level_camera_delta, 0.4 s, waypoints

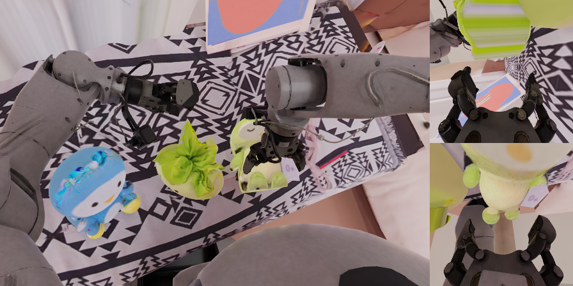R 322 703 123, 15 87 -47, 98 -8 17, 121. L 123 701 262, 98 19 -9, -19 98 1, 106. Camera 856, 25 94 24, 97 -26 0

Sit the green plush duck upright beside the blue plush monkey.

R506533479500500500500 L500500500500500500500
